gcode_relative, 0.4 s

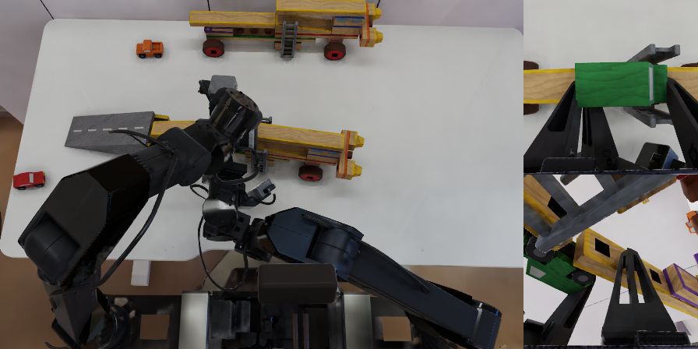R 352 104 120, 100 -1 -1, 0 49 -87, 0. L 360 79 171, 60 -18 -78, -12 -98 13, 62. Camera -1 33 954, 32 0 -95, 0 -100 0

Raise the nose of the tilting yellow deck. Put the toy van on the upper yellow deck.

T2 G91 G1 X-3.6 Y-27.2 Z2.9 A10.2 B-1.2 C0.0 S21.0
